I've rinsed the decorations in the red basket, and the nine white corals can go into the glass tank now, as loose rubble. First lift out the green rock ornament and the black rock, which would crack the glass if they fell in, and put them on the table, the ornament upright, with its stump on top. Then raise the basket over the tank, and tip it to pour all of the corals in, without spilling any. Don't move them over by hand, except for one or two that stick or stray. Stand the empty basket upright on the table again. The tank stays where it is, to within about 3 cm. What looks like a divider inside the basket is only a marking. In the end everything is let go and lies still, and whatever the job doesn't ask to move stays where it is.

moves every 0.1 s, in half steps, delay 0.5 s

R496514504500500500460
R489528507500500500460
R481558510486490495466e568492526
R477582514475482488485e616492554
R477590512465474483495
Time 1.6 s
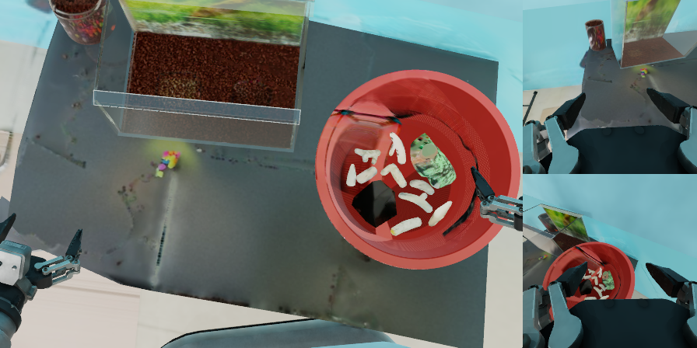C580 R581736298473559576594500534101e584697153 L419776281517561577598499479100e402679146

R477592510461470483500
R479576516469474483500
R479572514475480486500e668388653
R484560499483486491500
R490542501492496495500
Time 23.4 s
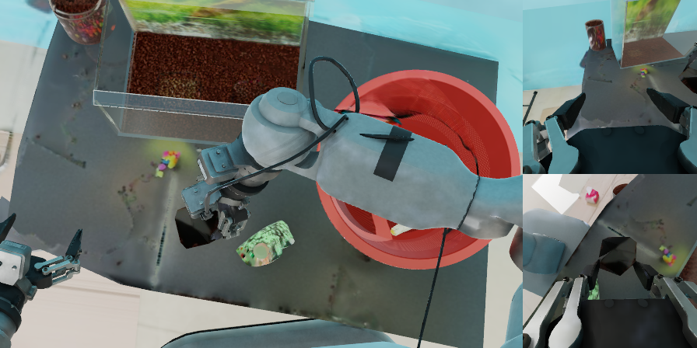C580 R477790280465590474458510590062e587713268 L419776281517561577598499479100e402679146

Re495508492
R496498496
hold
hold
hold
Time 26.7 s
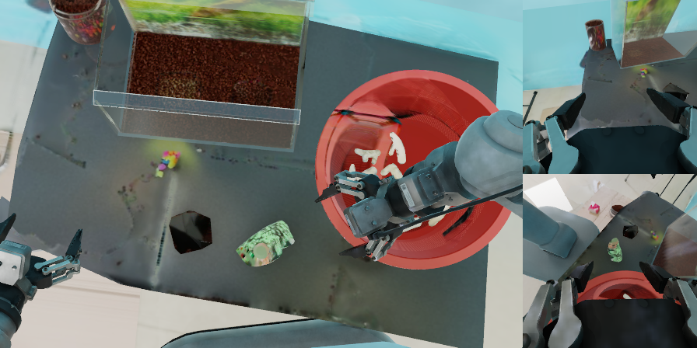C580 R528761275442580485458487590083e637674237 L419776281517561577598499479100e402679146

R618508486
R599510488502502496500
R567506496
R549504496
R522502500
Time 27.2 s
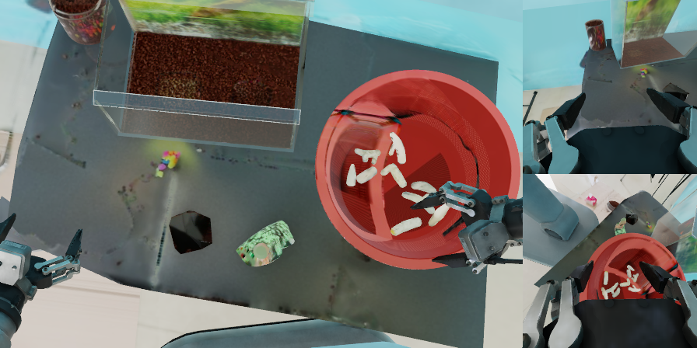C580 R561757273436577496460471587083e643634230 L419776281517561577598499479100e402679146

R510502501
hold
hold
R496512500500500500472
R490524499500500500472
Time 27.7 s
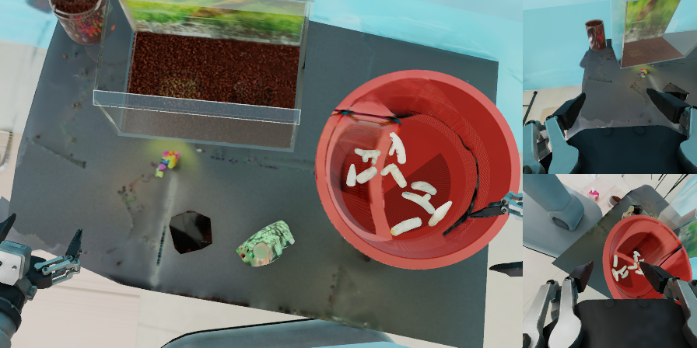C580 R579758271437578498460470586083e641624231 L419776281517561577598499479100e402679146

R476548496500500500481
R470566496
R468564495
R474554498
R484538501
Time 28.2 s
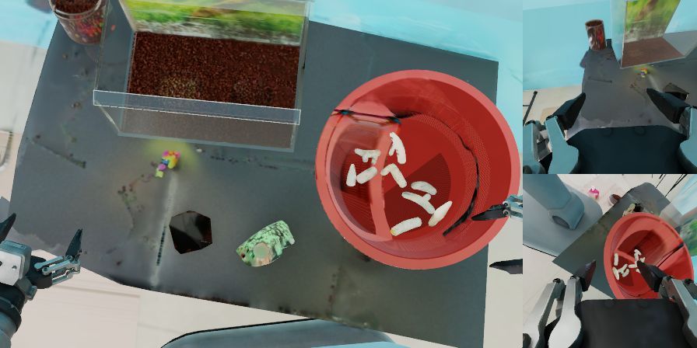C580 R579760271437578498460470587068e641626230 L419776281517561577598499479100e402679146

R488526501
R496512502
R498504500
hold
hold
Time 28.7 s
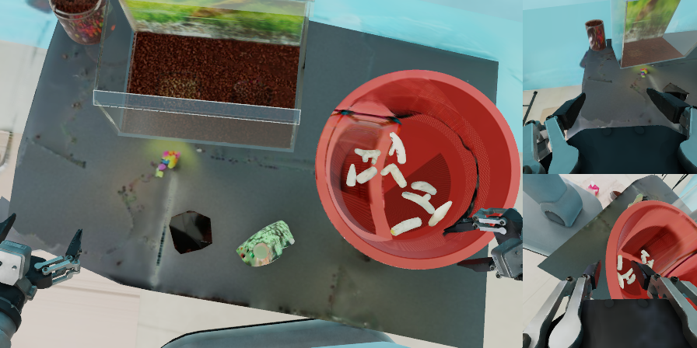C580 R573774270437578498460470586056e644641230 L419776281517561577598499479100e402679146

R500500500500500500460
R500500500500500500460
R500500500500500500460
R500500500500500500474
R500500500500500500487
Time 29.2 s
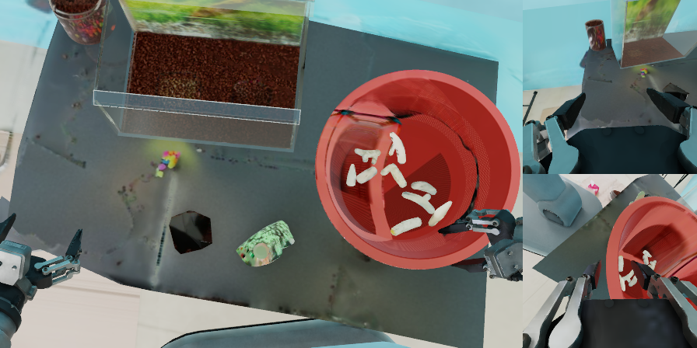C580 R572776270437578498460470586056e644644229 L419776281517561577598499479100e402679146

R500500500500500500495
R500500500500500500495
R500500500500500500495
hold
hold
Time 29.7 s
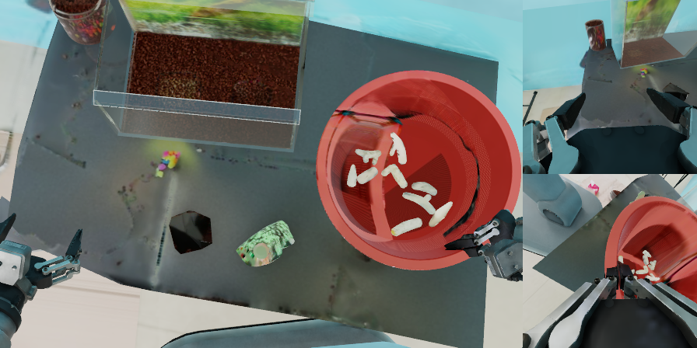C580 R572776270437578498460470586005e644644230 L419776281517561577598499479100e402679146

R500486500
R502474500
R500442500
R498416500
R494388499498504506495
R490370501493508509495
R482364502489512513495
R474366502485516517495
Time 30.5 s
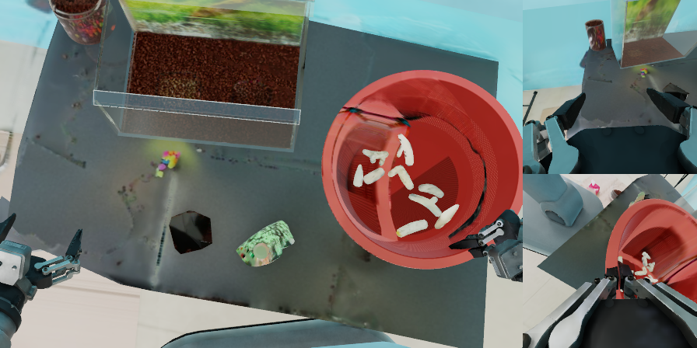C580 R573773270438579498460471587005e643639230 L419776281517561577598499479100e402679146

R461370505480520518495
R455374508480520518495
R439384513480520520495
R428388520480524522495e476460470
R415400527480524522495e486478473
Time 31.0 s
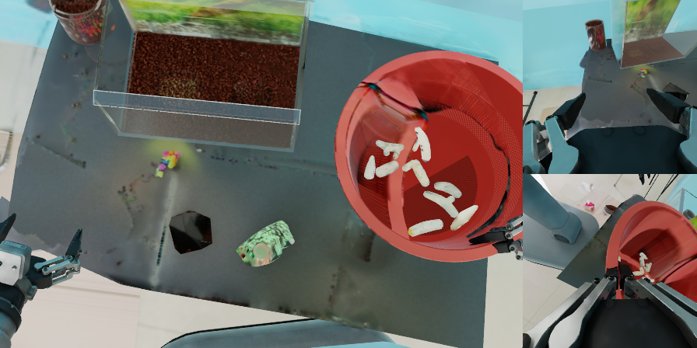C580 R572744269432574498470475592005e636612230 L419776281517561577598499479100e402679146

R409410531480524524495
R399422534478522524495
R395434533476522524495e524532482
R389444535476524524495e539554485
R384442540478524528495
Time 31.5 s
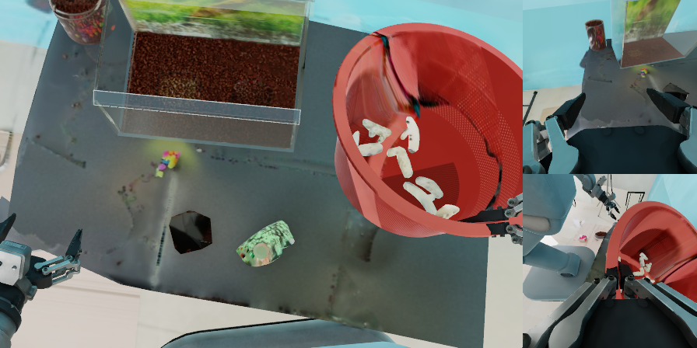C580 R559714273420560501495492600005e628596227 L419776281517561577598499479100e402679146

R386452545478524526495
R384464542478526526495
R382468542478524526495
R382466542476524528495
R382464548478524528495
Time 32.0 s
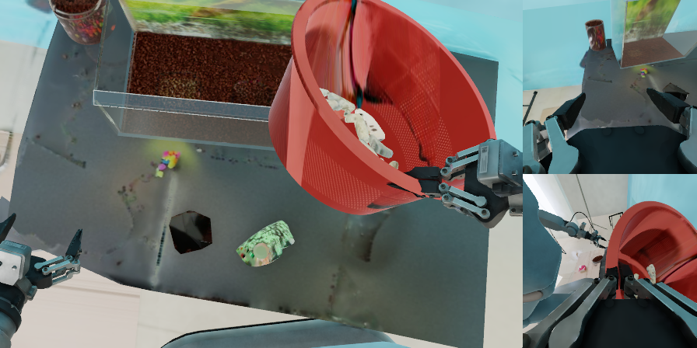C580 R534698283411544510519517597005e631602225 L419776281517561577598499479100e402679146

R380462548480522528495
R379458558484524527495e406828516
R375452552486520525495e381736558
R403460530492510519495
R436476521495504512495
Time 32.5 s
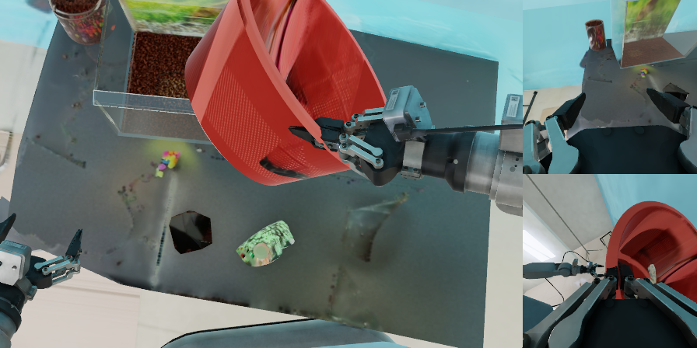C580 R506694296408530525536543583005e641638231 L419776281517561577598499479100e402679146

R463486515498502506495
R477484508e488504527
R490486503e502492518
R496488500
R498490500
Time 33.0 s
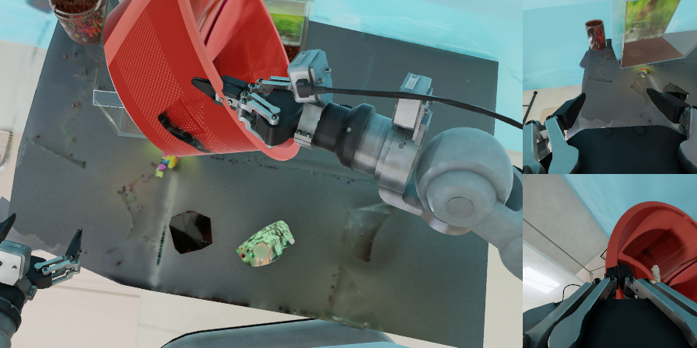C580 R480690308409520537541561568005e624700235 L419776281517561577598499479100e402679146

R498488500
R498488500
R498488500
R498488500
R498488500
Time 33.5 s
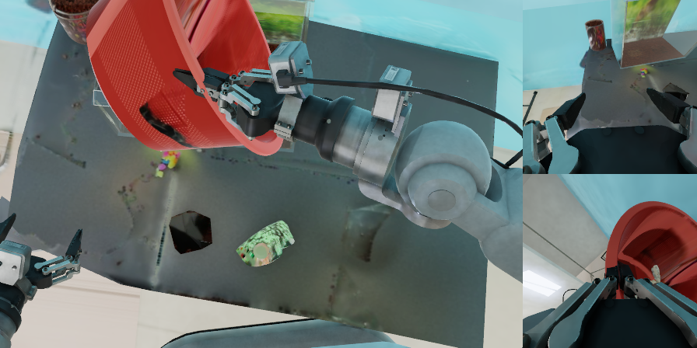C580 R476689309409519538541562567005e620703240 L419776281517561577598499479100e402679146

R498488500
R498490500
R498492498
R498494498
R500494498
R500496498
R500496498
R500496498
R500496498
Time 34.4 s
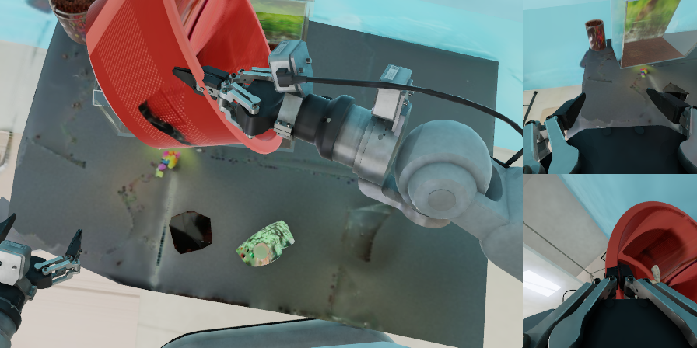C580 R476688309409518538541562567005e620703240 L419776281517561577598499479100e402679146

R500496498
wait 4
R502496502499502506495
R506494504499502510495
R517494513498500520495
R526494522498502528495
R532502529496502528495
R532506527496500530495
R532508527496502528495
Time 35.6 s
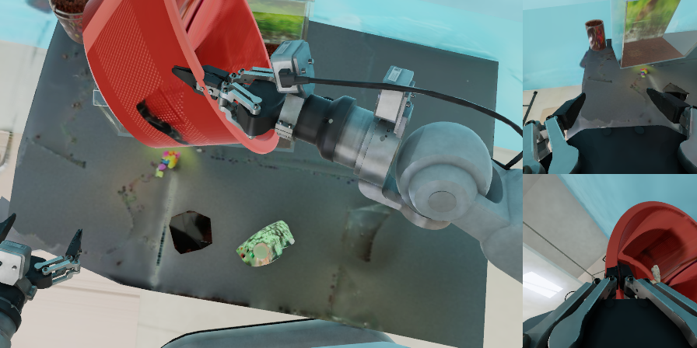C580 R476687309409515538538563567005e621703239 L419776281517561577598499479100e402679146

R526514522494502524495
R523508516492500519495
R523504516492500519495
R523502516494502520495
R523504516492502519495
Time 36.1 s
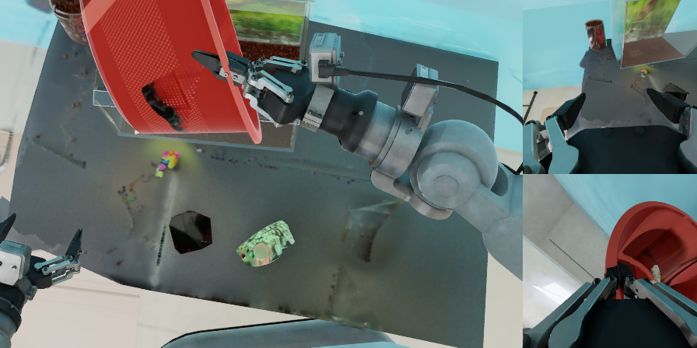C580 R483683313408491537520571567005e622704231 L419776281517561577598499479100e402679146

R523506514492500519495
R523504514492500519495
R521508516492500519495e475524482
R521510516492500519495e473526482
R523512516492502521495
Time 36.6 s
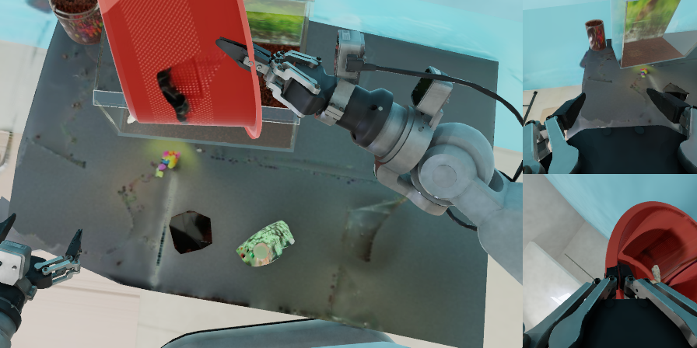C580 R488684317411476538506577563005e620707226 L419776281517561577598499479100e402679146

R523514514492502519495
R519518514492500519495
R519520514493500517495
R513520511493500513495
R507518507493498509495
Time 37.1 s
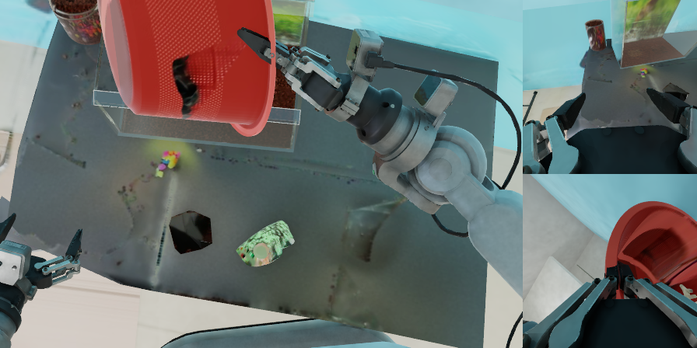C580 R494684319417462539491580559005e615712223 L419776281517561577598499479100e402679146

R502512502496498506495
R498508500
R496504498
R496506498
R496506498
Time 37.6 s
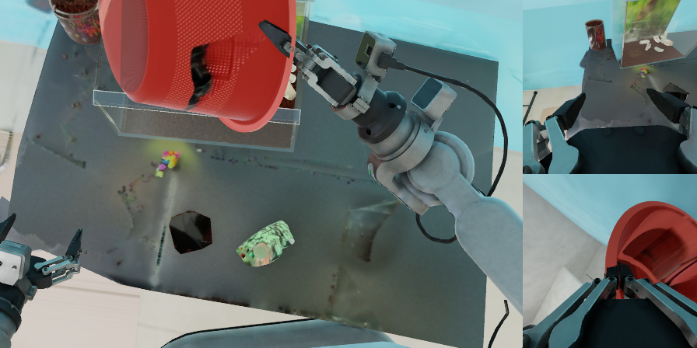C580 R499686322424451542479580556005e611716221 L419776281517561577598499479100e402679146

R496504500
R496504500
R496504500
R496504500
R496504500
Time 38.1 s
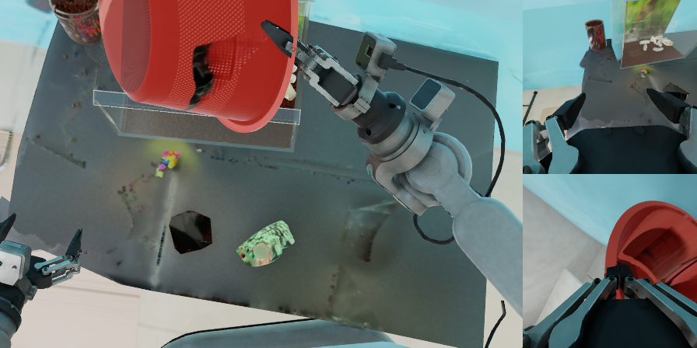C580 R499687322424450542478580555005e610716221 L419776281517561577598499479100e402679146

R498504500
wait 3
R513498493502498496495
R525496484505496492495
R555490466515494483495
R572488452522490478495
R583490445531488468495
R584492437537484463495
